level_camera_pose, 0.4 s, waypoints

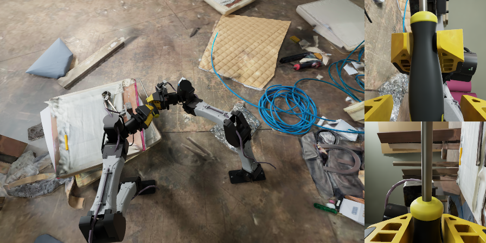R -146 618 393, -96 -7 -27, -6 100 -6, 25. L -138 613 334, 67 18 72, 17 -98 8, 62. Camera 902, 1 90 43, 100 -1 0
R464655348404493473494600494025 L466653333567518572517402508062

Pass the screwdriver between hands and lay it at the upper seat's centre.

R464655348404493473494600495000 L470655337570517570516402508063
